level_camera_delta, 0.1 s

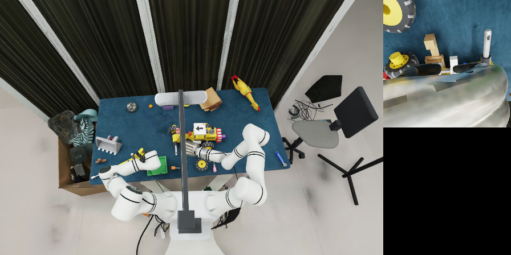R -19 1256 504, 2 94 35, -99 -3 15, 19, tips -5 92 119, -20 110 146, -18 82 83, -33 77 73, -53 77 67. L -326 1294 476, -82 23 53, 20 97 -11, 30, tips -4 91 138, 14 118 159, 19 77 104, 39 77 99, 54 76 80. Camera 1356, 0 89 45, 100 0 0

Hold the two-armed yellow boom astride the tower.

R500500500500500500505t500500499 L493502503500500500497t500499501r500500500
